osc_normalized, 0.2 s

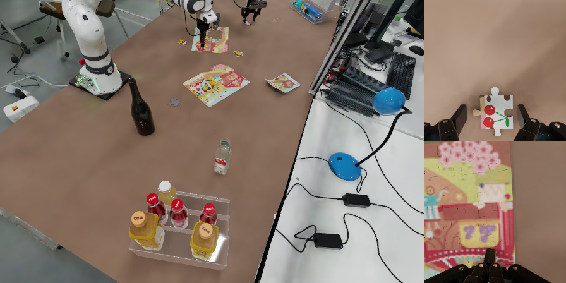R 262 36 28, 0 1 -100, 34 -94 -1, 0. L 409 488 19, 0 1 -100, -69 -73 -1, 71. Camera 851 -1140 873, -20 53 -82, 90 44 6

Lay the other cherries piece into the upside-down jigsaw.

[0.001, 0.005, -0.006, 0.000, 0.000, 0.000, 0.99, -0.001, 0.004, -0.001, 0.000, 0.000, 0.000, -0.59]
